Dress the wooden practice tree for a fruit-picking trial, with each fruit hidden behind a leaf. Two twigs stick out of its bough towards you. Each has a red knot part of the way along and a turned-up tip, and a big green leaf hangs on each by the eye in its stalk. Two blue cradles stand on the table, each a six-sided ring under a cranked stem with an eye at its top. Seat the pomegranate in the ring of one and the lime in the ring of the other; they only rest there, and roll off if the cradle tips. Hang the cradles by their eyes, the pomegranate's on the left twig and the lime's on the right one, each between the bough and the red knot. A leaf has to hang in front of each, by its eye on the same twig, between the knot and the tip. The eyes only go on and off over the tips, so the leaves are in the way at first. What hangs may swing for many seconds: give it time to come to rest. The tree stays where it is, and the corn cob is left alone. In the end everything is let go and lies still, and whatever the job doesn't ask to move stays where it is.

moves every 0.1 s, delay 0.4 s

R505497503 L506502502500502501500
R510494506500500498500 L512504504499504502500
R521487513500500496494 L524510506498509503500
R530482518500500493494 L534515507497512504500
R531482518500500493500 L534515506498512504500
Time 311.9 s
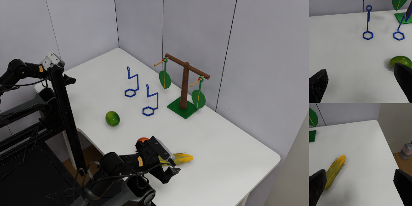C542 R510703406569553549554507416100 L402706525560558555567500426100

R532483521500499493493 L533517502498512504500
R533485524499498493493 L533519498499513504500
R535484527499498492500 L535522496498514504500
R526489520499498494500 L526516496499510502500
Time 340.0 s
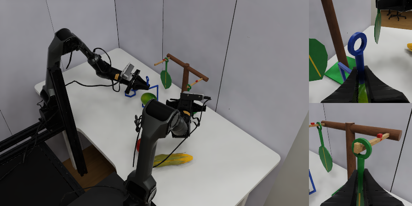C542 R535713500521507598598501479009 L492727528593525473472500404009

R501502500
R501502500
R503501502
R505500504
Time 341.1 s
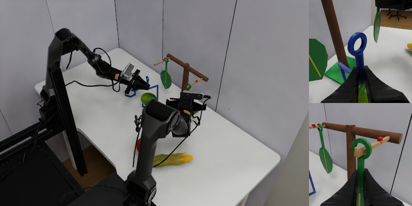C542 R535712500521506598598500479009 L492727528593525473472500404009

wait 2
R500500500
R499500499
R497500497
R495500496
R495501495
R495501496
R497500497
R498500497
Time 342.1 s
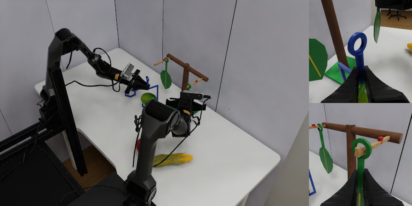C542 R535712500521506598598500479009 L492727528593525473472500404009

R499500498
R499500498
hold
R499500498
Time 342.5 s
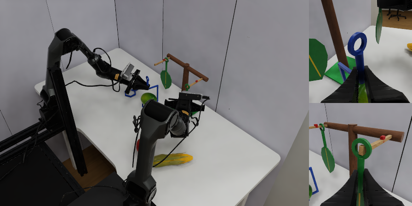C542 R533712499521507598598501479009 L492727528593525473472500404009

hold
hold
hold
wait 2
R496501496 L504498496
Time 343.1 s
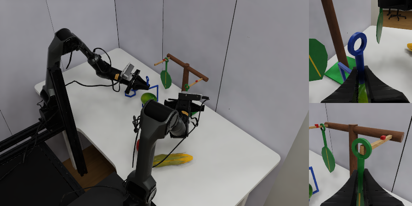C542 R533712499521506598598501479009 L492727528593525473472500404009

R492502492 L508497492500499500492
R488501484500501500493 L518493484500497500492
R487500477500502500493 L526491479500494500492
R490499479 L524492482500494500492
R508500479500505500493 L524491482500494500492
R524500479499507500493 L526491482500494500492
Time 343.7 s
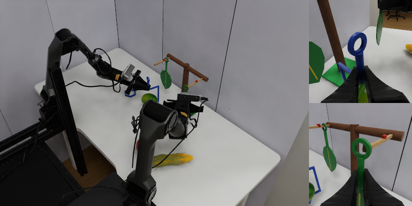C542 R531712497521506598598501479009 L493726525593524473472500404009

R533501478499508500493 L526491481501494500492
R536502477499509500493 L527490479501493500492
R535504476499508501493 L528490478500493500492
R531503478500507501493 L526492481500493501492
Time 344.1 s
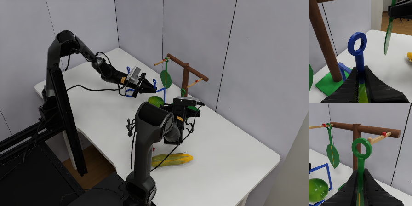C542 R530712490524506597597501476009 L501723517594524477476499403009

R531502478500507501493 L528492480500494501492
R532502478500507501493 L528495479500494502492
R529503480499507501493 L526498480500494502492
R522503486500505501493 L523501482500494503492
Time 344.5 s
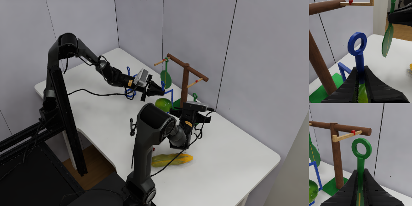C542 R542711482534506594594499466009 L510719509596523482482500402009

R515502492 L520503485500495503492
R511502495 L517503488500496503492
R509503497500501502493 L514504490500497502492
R508504498 L511504492500497502492
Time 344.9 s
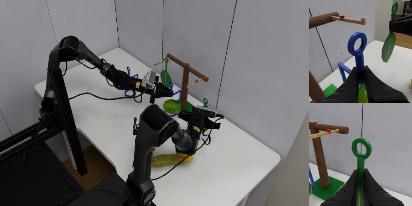C542 R551711475542506591591499458009 L519714501597522488487500401009

R508504498 L509505494501498502492
R507504499 L508505495
R505504500 L508506495
R504504501 L508506494500499502492
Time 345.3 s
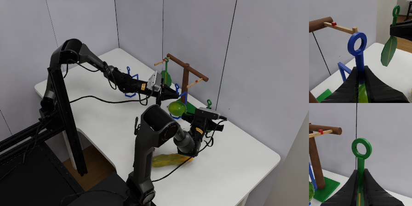C542 R553711473544505590590499456009 L524713497597522491491500400009

R504504501 L508505494
R504504501 L506506495
R503504500 L504506498
R502504500 L502507499
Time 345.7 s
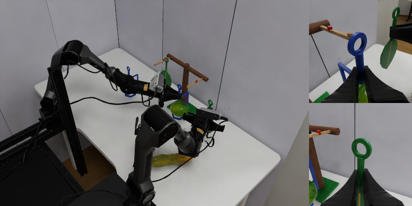C542 R554711473544505590590500456009 L526712495597522493493500400009

R501503500 L501508500
L501508500
L501508500
L501506500
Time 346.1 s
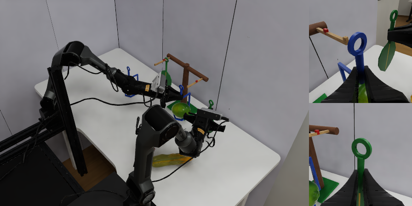C542 R555711473544505590590500456009 L528712493597522493493500400009

L501504500
hold
hold
hold
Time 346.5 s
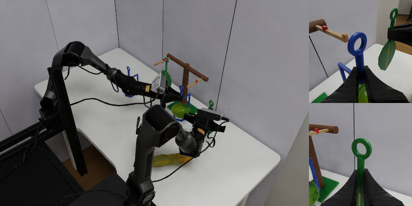C542 R555712473544506590590501456009 L528713493597523493493500400009

hold
L503499502
L507499503
L506500503
L506500504
L506501505
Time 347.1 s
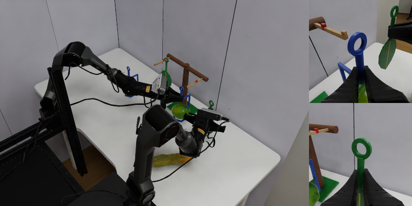C542 R555712473544506590590501456009 L528714493597524493493500400009

L507501506
L507501507
L506501506
L504500506
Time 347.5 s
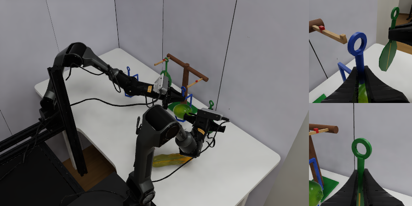C542 R555712473544506590590501456009 L530713493597523493493500400009

L503500506
L502500505
L501500504
L500501504
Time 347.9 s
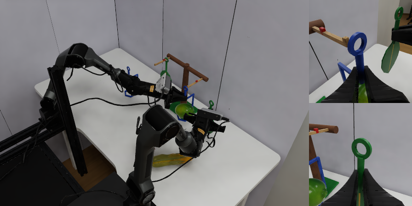C542 R555712473544506590590501456008 L532714494597524493493501400009

L500500503
L500500504
L500501503
L500500502
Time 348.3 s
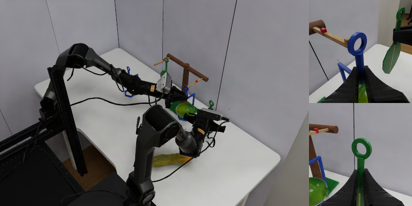C542 R555712473544506590590501456008 L533713495597524493493501400009

hold
hold
hold
L501500501
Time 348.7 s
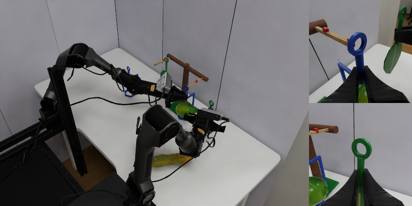C542 R555712473544506590590501456008 L533714495597524493493500400009

hold
L502500502
L503500502
L503501503
L504500503
L503500503
L503500502
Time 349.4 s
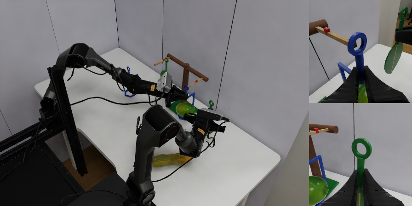C542 R555712473544506590590501456008 L533713496597524493493500400009

L502500501
hold
hold
hold
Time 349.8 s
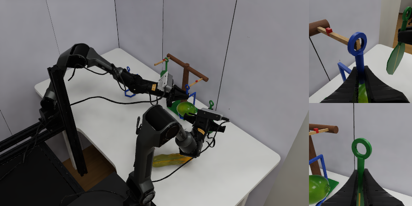C542 R555712473544506590590501456008 L534714497597524493493500400009

L503500503
L505500505
L508499508
L509499509
L511499510
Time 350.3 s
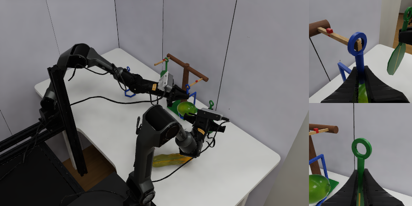C542 R555712473544506590590501456008 L535714497597524493493500400009

L511500510
L512500510
L511500509
L507500506
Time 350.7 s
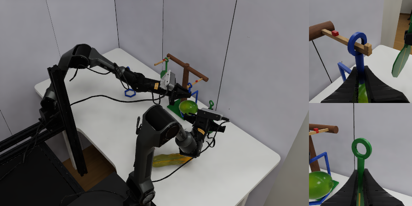C542 R555712473544506590590501456008 L538713500597524493493500400009

L506500505500499500492
L506500505
L504500504
L504499504
